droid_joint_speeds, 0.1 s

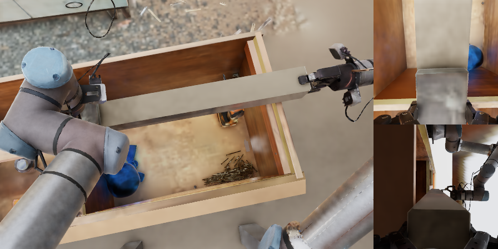R joints 46 -38 82 -47 -45 -87, 536 -375 442, -2 100 -3, 1 3 100, 78. L joints 64 -75 112 -121 -80 -117, 525 259 471, -1 20 -98, -100 -3 1, 68. Camera 292 -15 1229, 21 -3 -98, -14 -99 0

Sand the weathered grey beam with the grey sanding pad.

[0.00, 0.00, 0.00, 0.00, 0.00, 0.00, 0.45, 0.22, -0.02, 0.07, -0.05, 0.12, 0.21, 0.45]
